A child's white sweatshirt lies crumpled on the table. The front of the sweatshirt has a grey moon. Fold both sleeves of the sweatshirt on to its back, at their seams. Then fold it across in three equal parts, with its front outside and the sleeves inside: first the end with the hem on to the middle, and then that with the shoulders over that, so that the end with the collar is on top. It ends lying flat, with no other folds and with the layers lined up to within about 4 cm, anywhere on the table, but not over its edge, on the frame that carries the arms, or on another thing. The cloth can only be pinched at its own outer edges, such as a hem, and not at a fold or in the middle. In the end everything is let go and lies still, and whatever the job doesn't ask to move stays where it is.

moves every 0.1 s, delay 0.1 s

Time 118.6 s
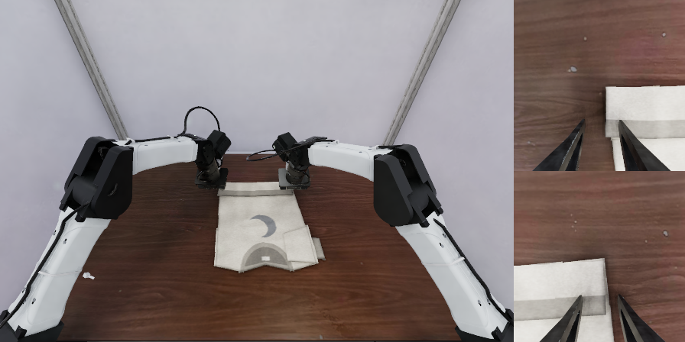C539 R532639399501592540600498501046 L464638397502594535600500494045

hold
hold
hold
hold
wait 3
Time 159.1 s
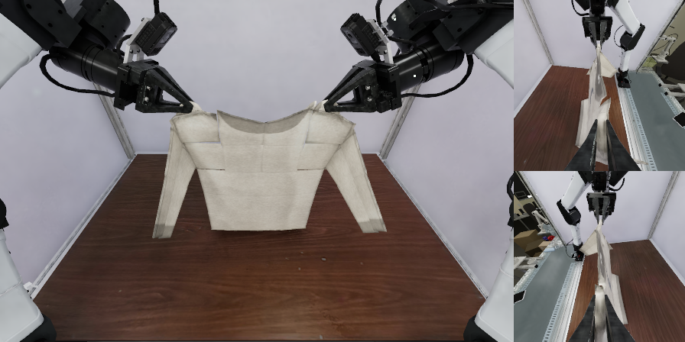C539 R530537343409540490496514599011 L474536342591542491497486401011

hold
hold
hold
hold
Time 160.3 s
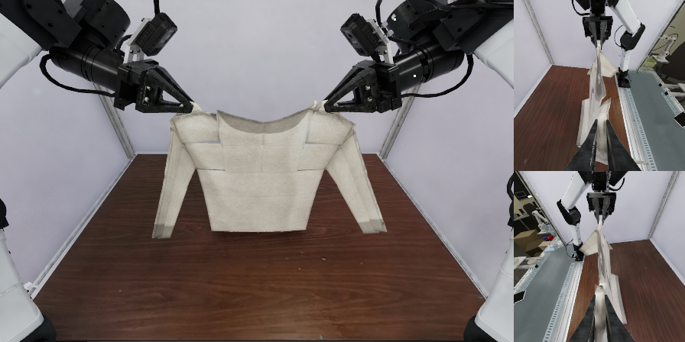C539 R530537343409540490496514599011 L474537342590542492497486401011

hold
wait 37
R499492488 L501492488500500499490
R499483476499500500490 L501484476
R499475465 L501476464499499498490
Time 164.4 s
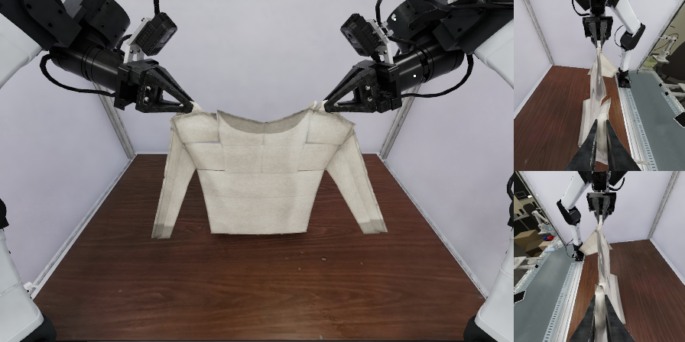C539 R530537343409540490496514599011 L474536342591542492498486401011

R500468456499501502490 L500470454
R501462452501501503490 L500467448498500498490
R502460452501502503490 L501468450497500498490
R500466452500502502490 L501474450496500499490
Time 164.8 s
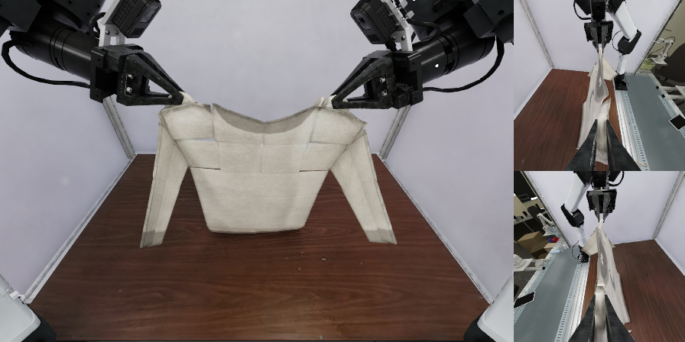C539 R529529331409540489495516599011 L474528332591540493498487401011

R499473452 L501477446495499500490
R499480438498502500490 L499482429496500501490
R500484424498502500490 L498486415496500502490
R501489431499502500490 L497493423496499502490
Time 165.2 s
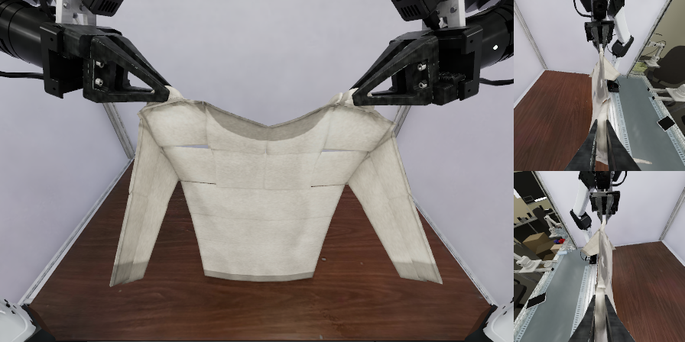C539 R529523313410540487494518598011 L475522314591540490496485401011

R501488449500503501490 L497495442496497502490
R498506501500506501490 L501514495496495502490
R494529542497507498490 L505535535494494504490
R493562562496506497490 L506566555494495504490
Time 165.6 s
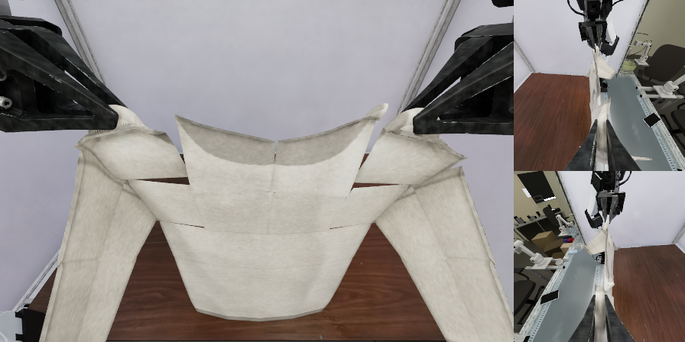C539 R531521295409539484491518598011 L474520296591539488494484401011

R494577560 L505582552496500502490
R495582554502497502490 L504584545500504498490
R497569552508495507490 L503572544505506494490
R498551563511496509490 L503556555507506492490
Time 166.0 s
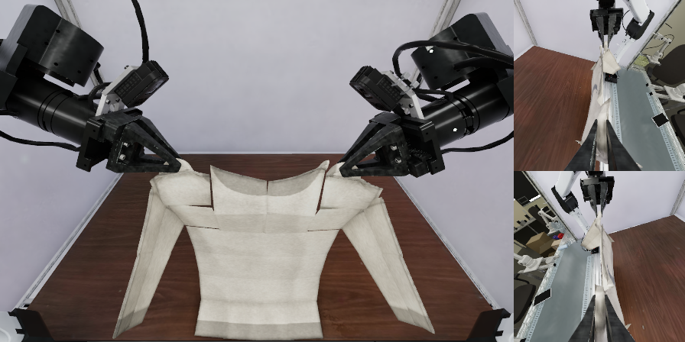C539 R530549314412546486500530595011 L474549315588546490503472404011

R497549573509496508490 L504551565507506493490
R497549577507496505490 L505551568504506495490
R498549573505496504490 L504553563502506496490
R498542565506495505490 L504546555502507496490
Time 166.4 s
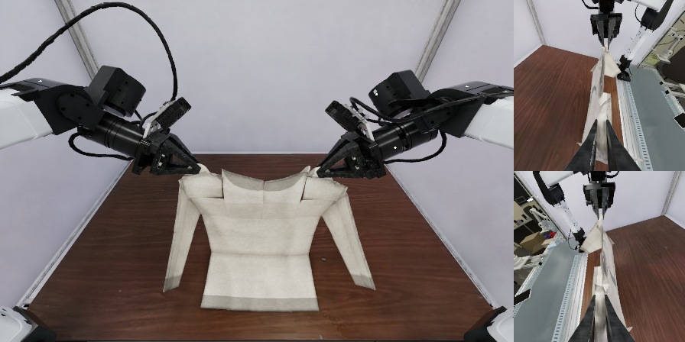C539 R530568336411544486499529596011 L474567337589545490503474404011

R499532563508496506490 L503537554504506495490
R499527564508497507490 L503532555504505494490
R499529564507497506490 L503534554502504495490
R499532564505499506490 L503537552500503495490
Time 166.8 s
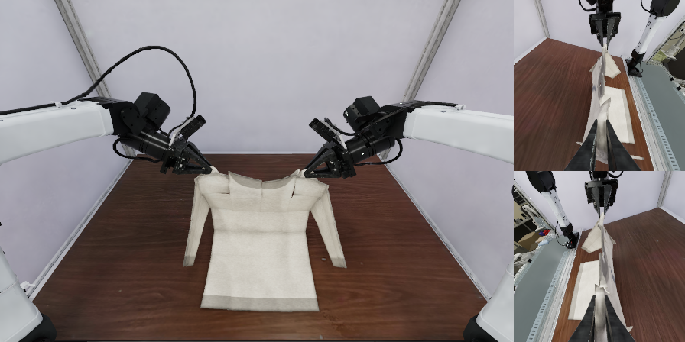C539 R529584355411544485498529596011 L474583357589544488501473404011

R500535562503500505490 L503538551498501496490
R500535559501501505490 L503539549497500496490
R500534561502501505490 L503538549496500496490
R500534561501502505490 L504537550496499496490
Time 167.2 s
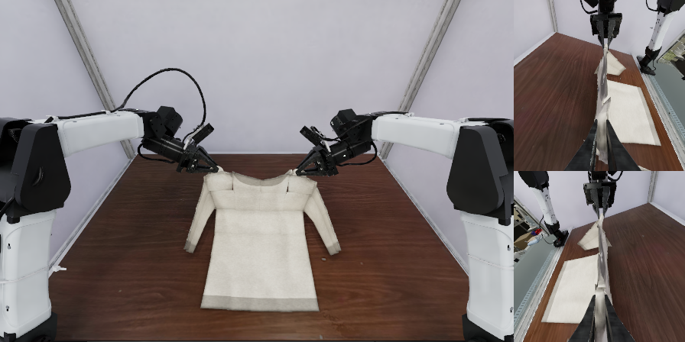C539 R528599374411544486500530595011 L473598376589544489502472404011

R501535561500502505490 L503538550495499496490
R501535556498504505490 L503538545493497496490
R500534553497506506490 L504537542492496495490
R499533547495509507490 L505535538490492494490
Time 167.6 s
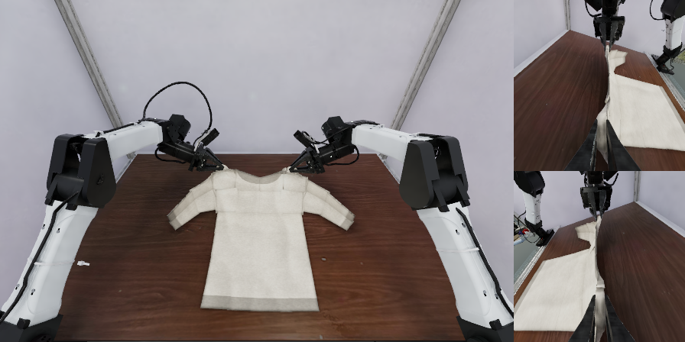C539 R528613394410543490503529596011 L473613396590543493506473404011

R497530548496512509490 L507532538490489492490
R496527543493514508490 L507530531487487494490
R496524539490515507490 L509526529485486495490
R497514527492511505490 L507518517487490496490
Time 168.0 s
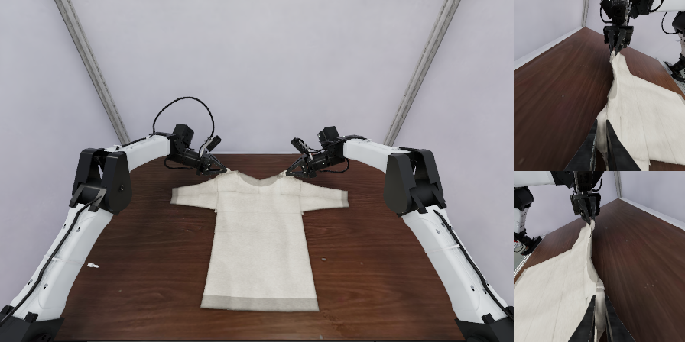C539 R526626405408540498514537592011 L473625407592540500515465407011

R499508518495507504490 L506511509490494497490
R500500512499504502490 L504501503495497497490
R501499509501502502490 L504497501497499498490
R501500507 L503499499
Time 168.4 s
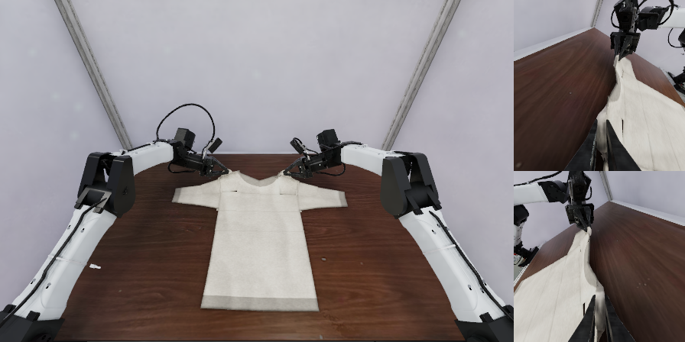C539 R526629409407538501519544588011 L474629411592538504521458412011

R502500507 L503500497497501499490
R502500506 L503500497
R502498505 L502500497
R501499502 L502500496
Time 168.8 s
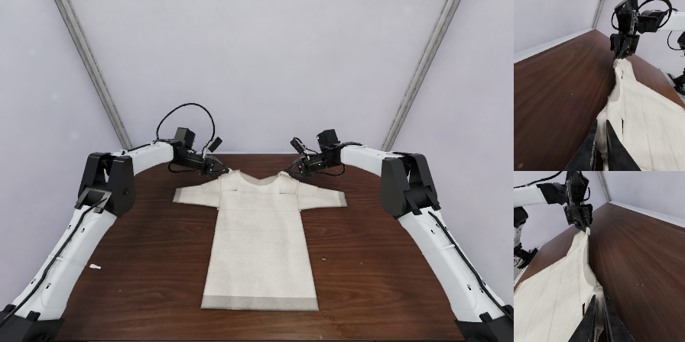C539 R526629410407537502520544588011 L474628411593538504521457412011

L502500496
L502500496
L502500497
L501500498
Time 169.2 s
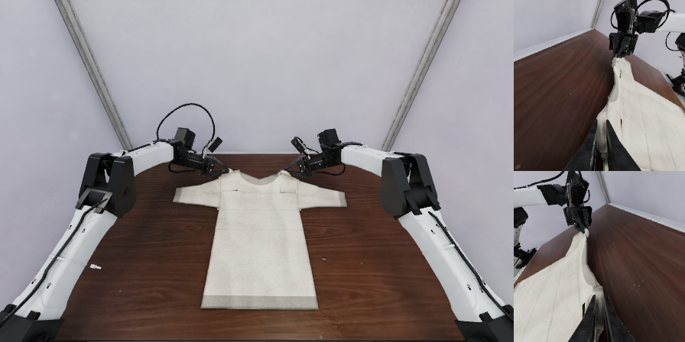C539 R526629411407537503520543588011 L474628411593537503521456413011

hold
hold
hold
hold
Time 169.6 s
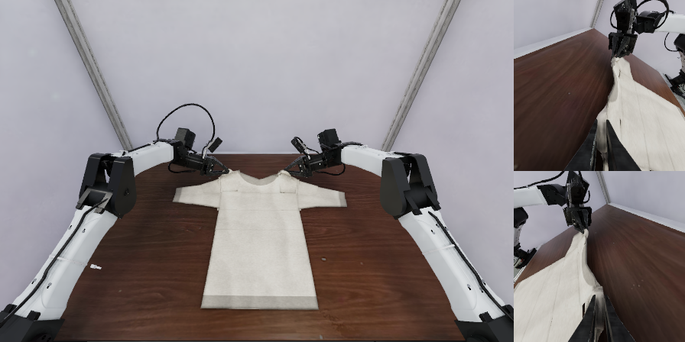C539 R526629411407537503520543588011 L474629410593537502520455413011

hold
R500500499499500500536 L501500500501500500535
R499501498499500500536 L500500500501500500535
R500501499499500500530 L500500500501500500530
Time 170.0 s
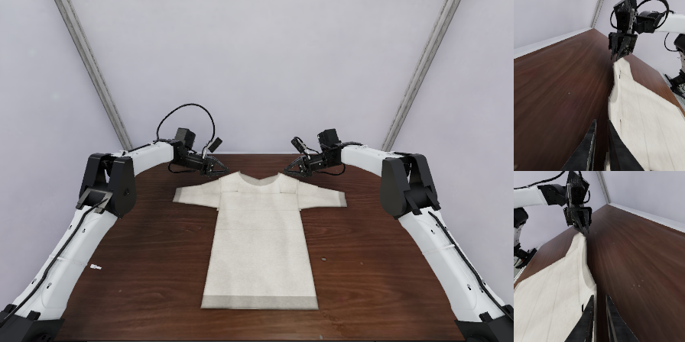C539 R526629411407537503520543588030 L474629410593537502520455413029

hold
hold
hold
hold
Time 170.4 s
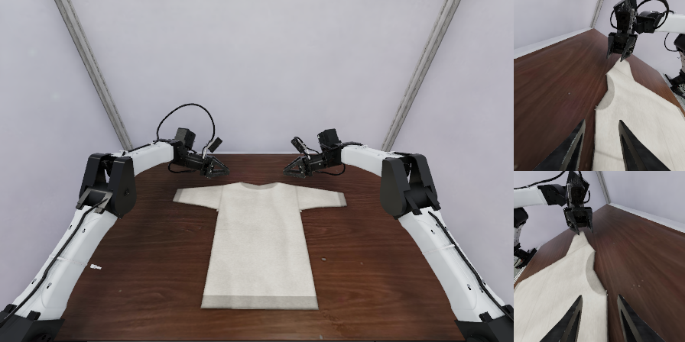C539 R526629411407537503520543588046 L474628411593537503520455413045

hold
hold
hold
L500497501
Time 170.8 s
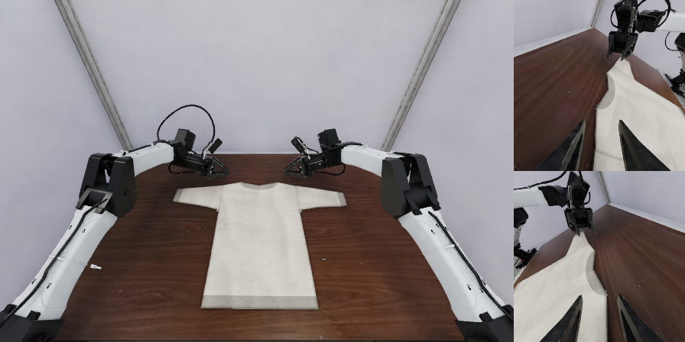C539 R526629411407537503520543588046 L474629410593537502520455413045

L500497501
L500497501
L500497501
L500497501
L500497501
L501497500
L501497500
L500497501
L499497501
R512492496500504496500 L488489499501496504500
R524484493499508492500 L477481496501492508500
R536476489500516486500 L466477492501485514500
R543456497507522481500 L459470496505479519500
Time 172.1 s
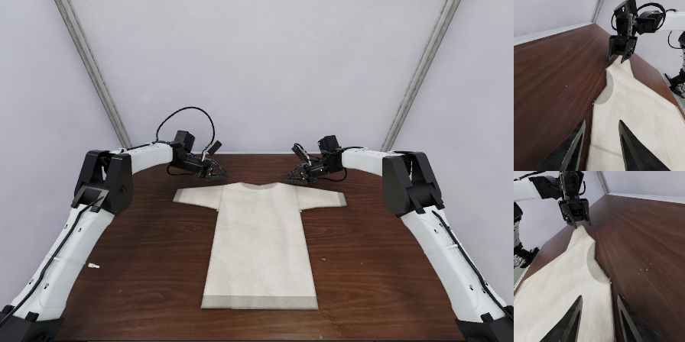C539 R529635406409541501524551583046 L473630407591541502524452416045

R546448500512527478495 L454473500508473521495
R544452504515529477495 L453482502508470522495
R544469502513532477494 L453496500507467522494
R546484500511535477500 L453506499505465521500
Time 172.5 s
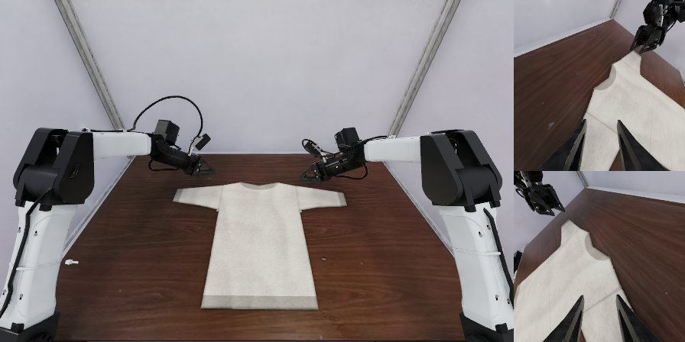C539 R541625398420557519549543576041 L462620401580556521547463420041

R548492498510537478500 L452510498506463519500
R548490498512538479500 L453508498507463517500
R547486501515539481500 L456506498510462515500
R544483501518539483500 L457504499512462513500
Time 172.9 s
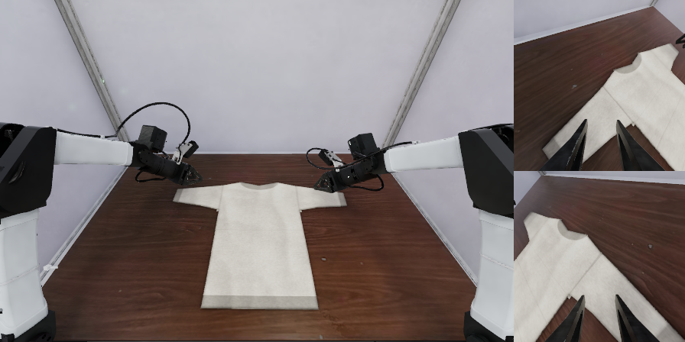C539 R555629390443573539577529557039 L449623394559569542574475438039

R543485502519539485494 L460506498513461512494
R544486502520540486494 L461507498514461510494
R543487504521539488494 L461507500515462508494
R542487505523539489500 L461507500516462507500
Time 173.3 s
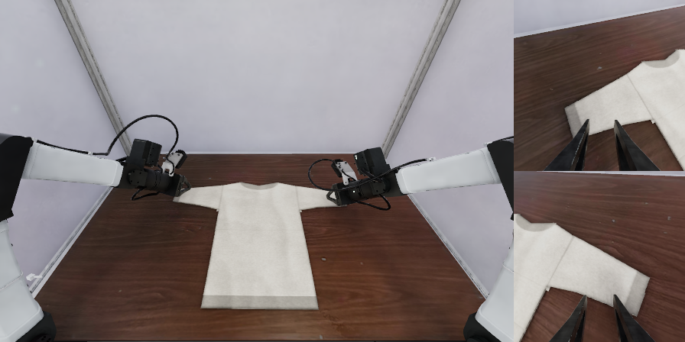C539 R566633382470577557594512533034 L439628387533572561592490461033

R539487506524537491500 L463507502517463505500
R537487507525537492500 L465507501518463504500
R529479513522528494500 L473500505516472502500
R521474518519520497500 L480495508513479500500
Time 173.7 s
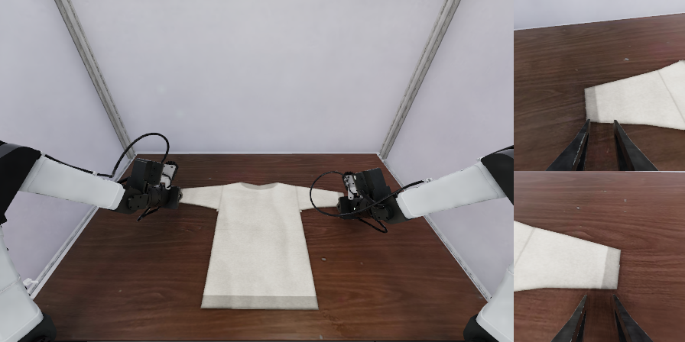C539 R574639377495573569600500507032 L432633383510567573599500487031

R514472520516514498500 L485493510509486499500
R511476517513510498500 L488497507506490500500
R509480514511508498500 L490502503504492500500
R508482512509507498500 L491503502503493500500
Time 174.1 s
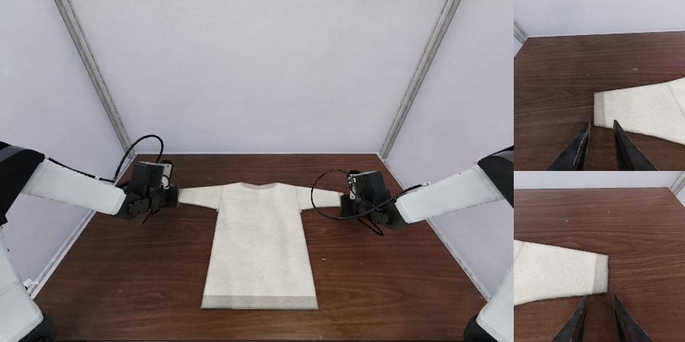C539 R577637379503567574600499498032 L430631385503562579600500496031

R506484510508506499500 L492505501502494500500
R505488507506504499500 L494506499500496501500
R502491505504502499500 L497507499
R500494503 L499504498
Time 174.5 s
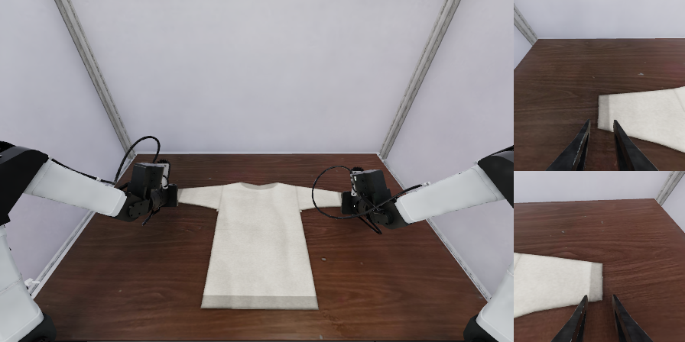C539 R579634381507562578600498492032 L428631386498559581600500502031

R499496502 L500502499
R498497501
R499497501 L502501499
R498497501 L502501499
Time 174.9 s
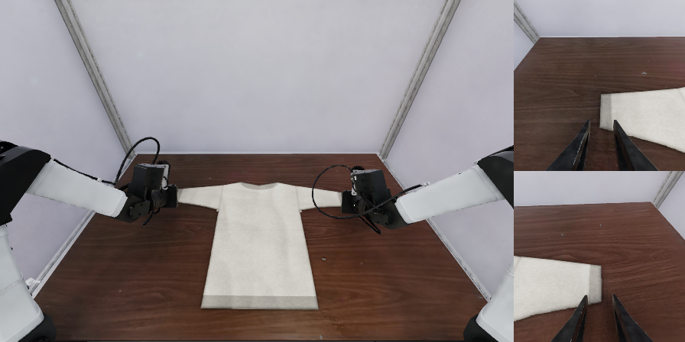C539 R579633382508561579600497491032 L427632386497559580600501503031

R499497501
R499498501
R499499501
hold
hold
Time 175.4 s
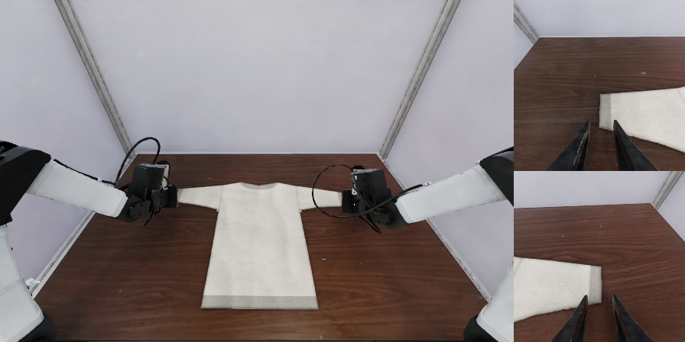C539 R579632382508560579600498491032 L427632386498559580600501502031

R500512513 L501512512
R500523525 L501524524
R500529525 L501527525
R503534517 L503517523503501499500
R504524506 L501502515503501498500
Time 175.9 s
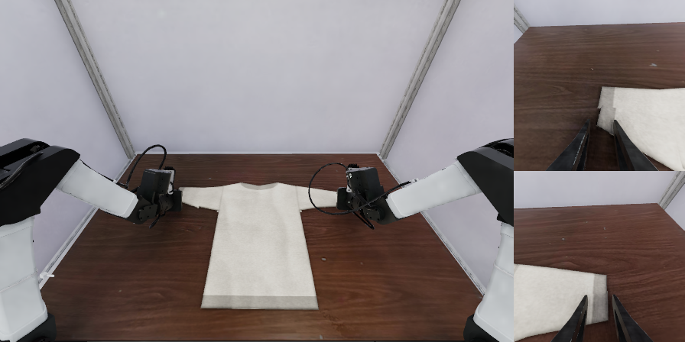C539 R577637387507561579600498492032 L428640389496561579600502503031

R502512504 L499502508
R502507504501500501493 L499503506499501500493
R502508503500500500493 L499503505499501500493
R503509501500500500490 L498503505499501500491
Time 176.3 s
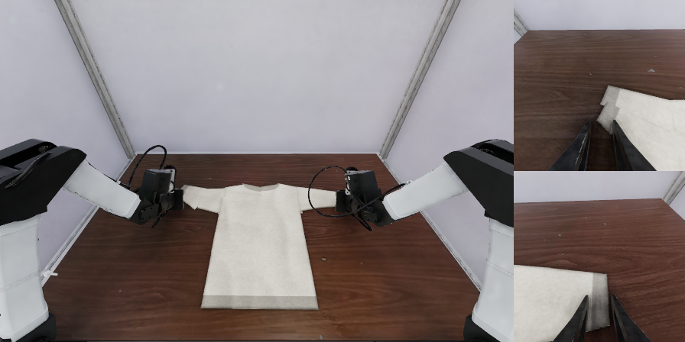C539 R577639388507561579600498493028 L429640391498559581600500502027

R503510501499501500494 L497503505499501501495
R503510501499501500491 L496503504499500501491
R502508500499500500494 L495503502499500501494
R502506498499500500491 L495503500499499501491
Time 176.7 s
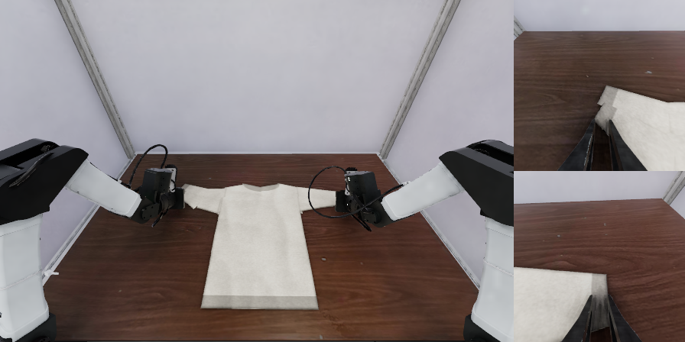C539 R578640389507560580600499492018 L429640392500559581600499501017

R501507497498500499494 L496503498499500501494
R501507496497500499486 L497503498499500501486
R500506495497500499488 L499504498498500501489
R500506495497500499489 L499503497498500501491
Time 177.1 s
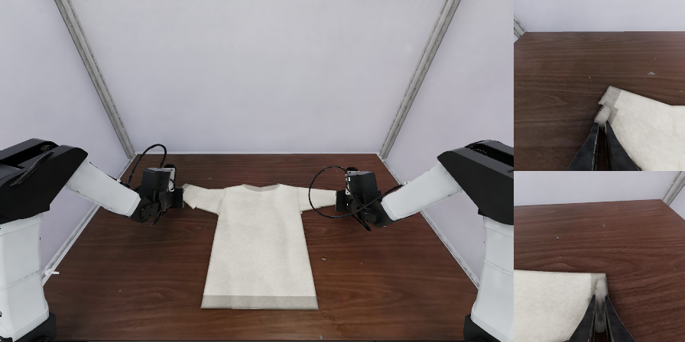C539 R578640390507559580600499492012 L428640392499559581600500501009

R500506495497500499489 L499503497499500501491
R500506495497500499490 L500503498499500501491
R501506496 L499503498
R501506496 L499503498
R502506496 L500503498
R501506496 L500503498
R502505496 L499503498
R502505496 L499503498
R502505496 L500503498
R501505496 L499503498
R501504497 L499503498
R501504497 L500502498
R502504497 L499502498
R501504497 L499502498
R501504497 L499502498
R501503497 L499502498
R501503497 L499502498
R501503497 L500502498
R501504497 L500502498
R501503498 L500502498
R501504497 L499502498
R501503497 L500502498
R501503497 L500502498
R501504497 L500502498
R501503498 L500502498
R501503498 L500502498
R501504497 L500502498
R501503498 L500502498
R501503497 L500502499
R500504497 L500502499
R500504497 L500502499
R500503498 L500502499
R500503498
R500503497
R500503498
R500503498
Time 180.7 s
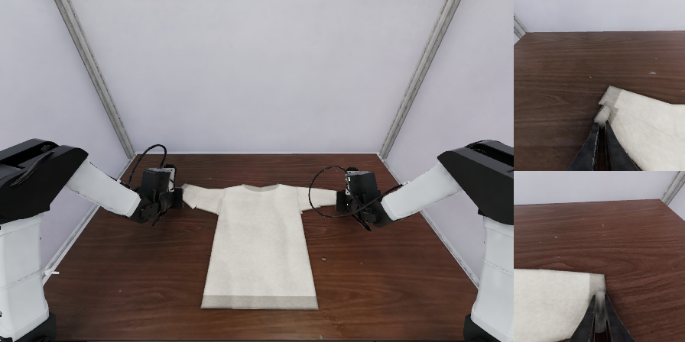C539 R578640390508559580600499491011 L428640392499559581600501501009

R500503498
R500503497 L501501500499500500514
R500503498 L501501500499500500506
R500503498
R499503498 L503500500
R499503497 L503500500
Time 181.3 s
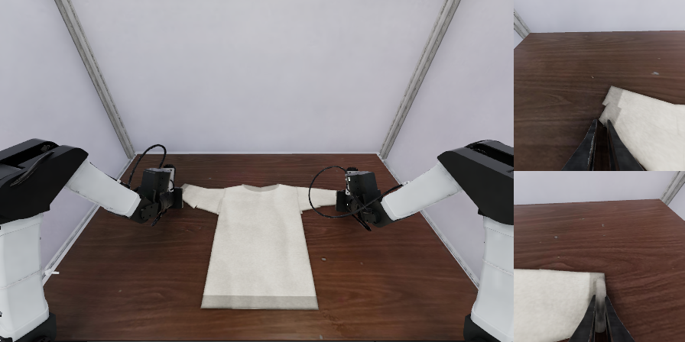C539 R578640390508559580600499491011 L427640392497558581600502503014

R499503497 L503500500
R500503498 L502500500
R500503498 L502499500499501499509
R500503498 L502498500500501499509
R500503498 L502493498500501499511
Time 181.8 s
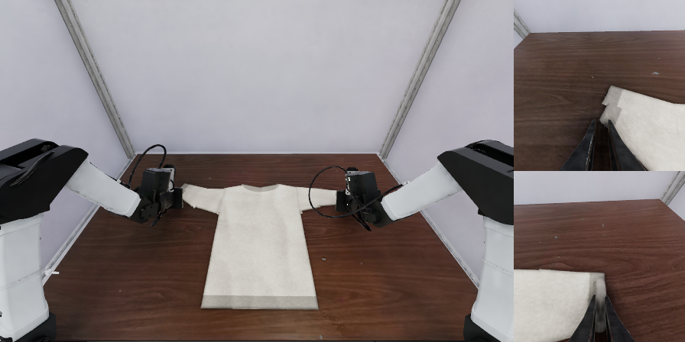C539 R578640390508559580600499491011 L427640392497559581600502503019

R500503498 L502488496499501499505
R500503498 L502480494499501499505
R499503497 L502473493
R499503497 L501470495
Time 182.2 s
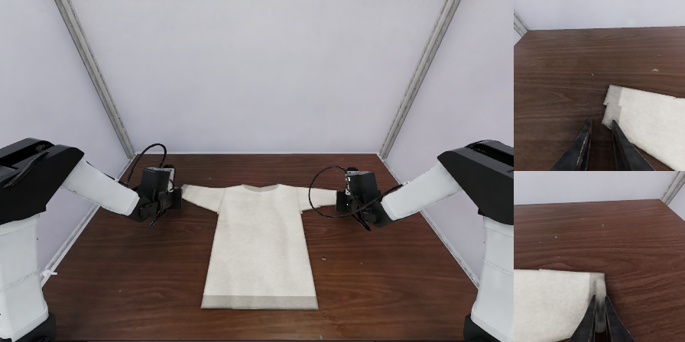C539 R578640390508559580600499491011 L427640390497562578600502502028

R499503497 L501467498505499498500
R500503498 L502467504508499497500
R500503498 L503467508510499497500
R500503498 L504467512511499496500
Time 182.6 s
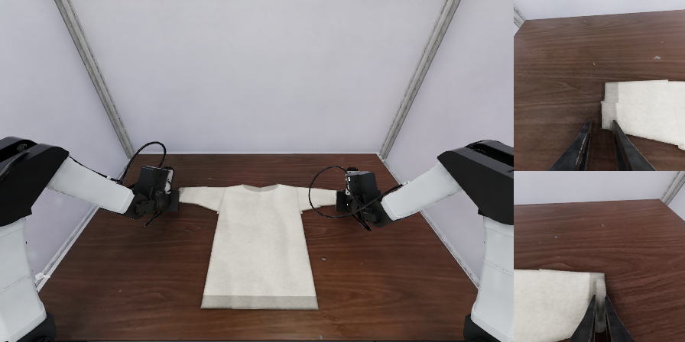C539 R578640390508559580600498491011 L426640386497568573600504501028

R499503498 L505467513512499496500
R499503497 L505467514512499496500
R499503497 L505467514513499496500
R500503498 L505467515512499496500
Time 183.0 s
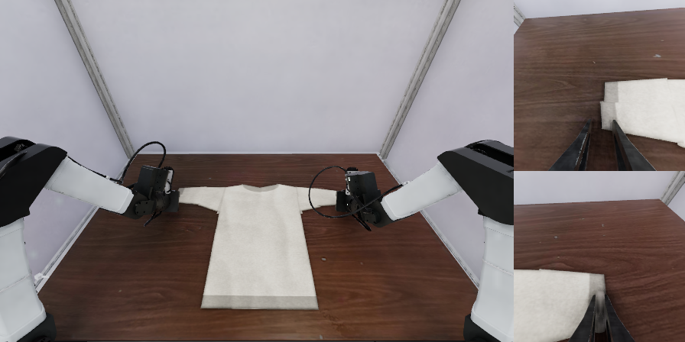C539 R578640390508559580600498491011 L426640385497568573600504501028

R500503498 L505469516512499496500
R500503498 L505473516512499496500
R499503498 L504479514510499497500
R499503498 L503485512508499497500
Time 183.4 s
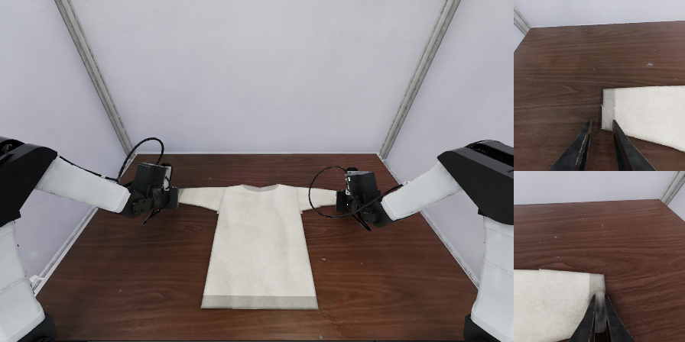C539 R578640390508559580600498491011 L427635386498565576600503500028

R499503497 L502489509506499498500
R500503498 L501492507504499499500
R500503498 L500495505
R500503498 L500497503
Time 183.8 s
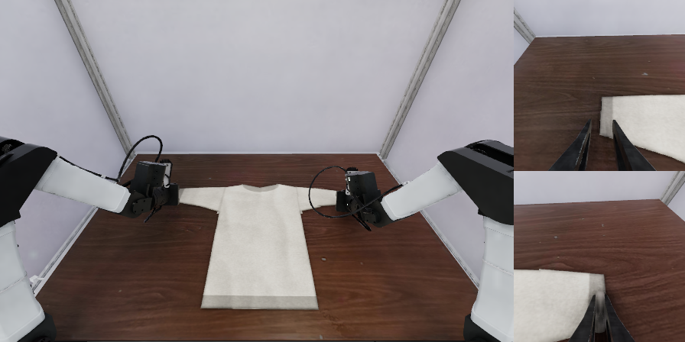C539 R578640390508559580600498491011 L427633388498561580600501501028

R499503497 L500499502
R499503498
R499503498
R500503498
R499503498
R499503498
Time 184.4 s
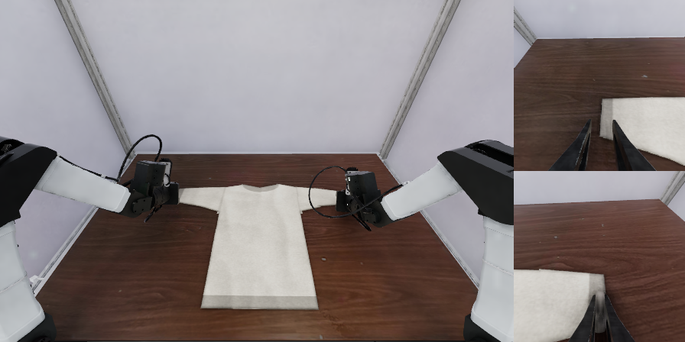C539 R578640390508559580600498491011 L427632389498560580600501502028

R499503498
R500503498 L500502499
R500503498 L500502499
R499503498 L502514508494503500500
R499503498 L504525516489506499500
R499503498 L504531515489506499500
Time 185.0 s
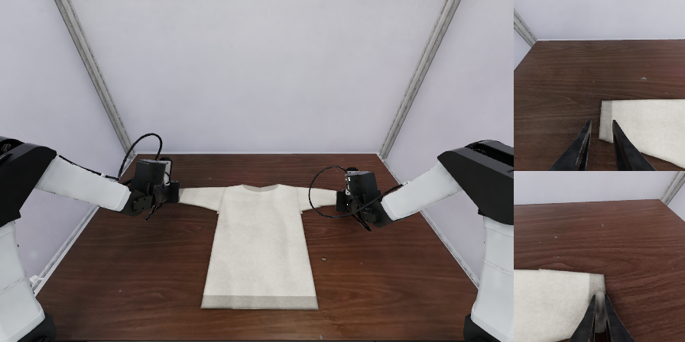C539 R579640390508559580600498491011 L428631391499559581600500501028

R500503498 L501540505489505500500
R499503498 L495537492490503502500
R499503498 L496528491492503502500
R499503498 L496519493494502502496
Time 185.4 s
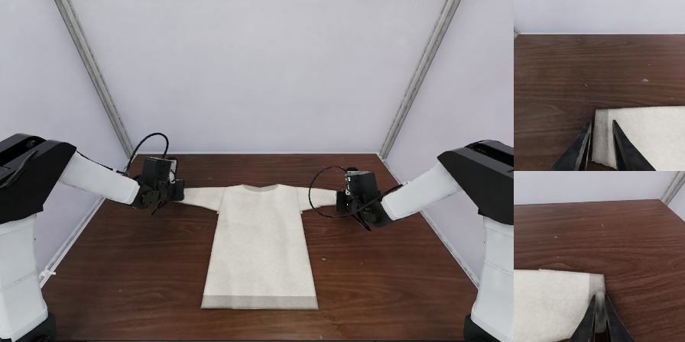C539 R579640390508559580600498491011 L430636395502563578600498499028

R499503498 L496517493495502502500
R500503498 L496517493495502502492
R499503498 L496517493495502502494
R500503498 L495516494495502502491
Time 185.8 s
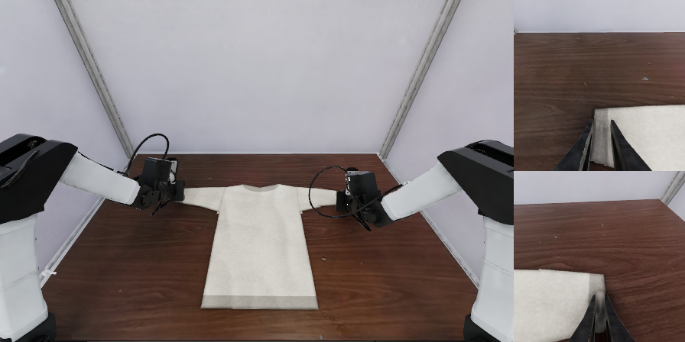C539 R579640390508559580600498491011 L430637395503564577600498498022

R499503498 L495513494496501502494
R500503498 L497509495497501502491
R499503497 L499505496498501501494
R499503498 L500504496499501500487
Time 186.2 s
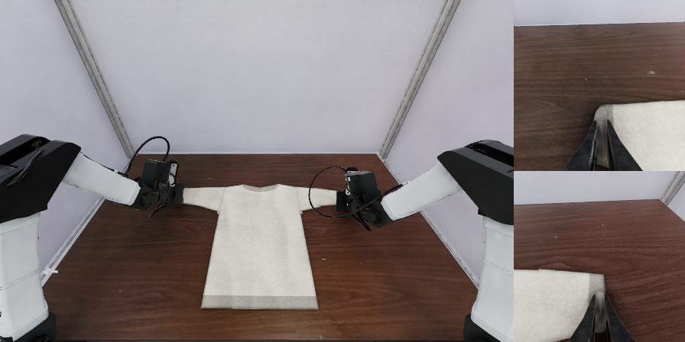C539 R579640390508559580600498491011 L429640395503566575600500497012

R499503498 L500503497499500500488
R499503498 L500503497499500500489
R499503498 L499503497499500500489
R499503498 L499502498499500500489
R499503498 L499502498
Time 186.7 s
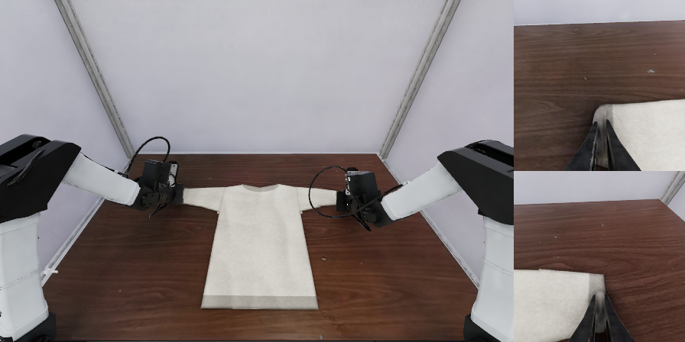C539 R579640390508559580600498491011 L429640394503566575600500496011

R500503498 L500502498
R499503498 L500502498
R499503498 L499502498
R499503498 L499502498
R500503498 L500502498
R500503498 L500502498
R499503498 L500502498
R499503498 L500502498
R499503498 L500502498
R499503498 L504486498500500502490
R499503498 L508469497500500505490
R499503498 L512453497501500507490
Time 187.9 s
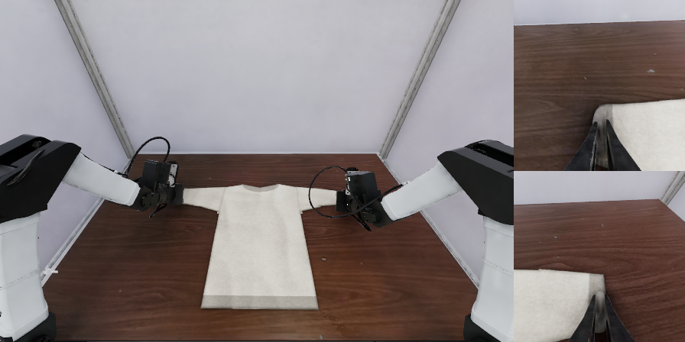C539 R579640390508559580600498491011 L429640394503567574600500496011

R499503498 L516438500503500508490
R499503498 L527421507508500509490
R499503498 L533410512511500509490
R499503498 L538408510511500511490
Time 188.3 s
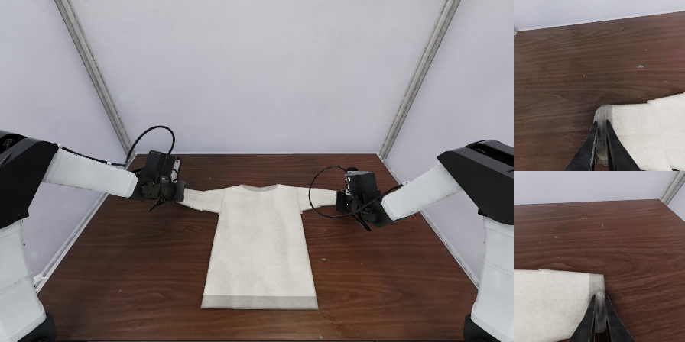C539 R579640390508559580600498491011 L433631390499571570600507495011

R499503498 L540412506510499512490
R499503498 L542419502509499514490
R499503498 L542425500509498515490
R499503498 L544435498509497516490
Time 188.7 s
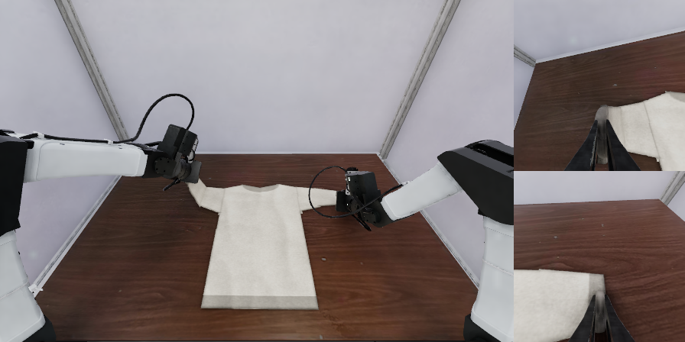C539 R579640390508559580600498491011 L447611392494567574598519491011

R499503498 L545448498508496517490
R500503498 L545465497506496518490
R500503498 L544474496505495518490
R499503498 L541481496506495516490
